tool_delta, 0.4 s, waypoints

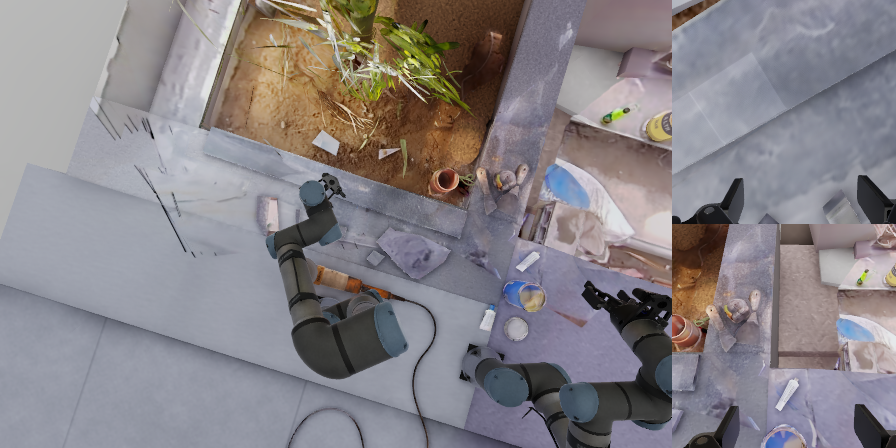R 710 997 -120, 14 87 48, 96 0 -28, 87. L -78 1370 144, -2 100 0, 68 1 -74, 87. Camera 1422, 0 100 5, 100 0 0

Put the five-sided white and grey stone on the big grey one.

L361403500499501416501
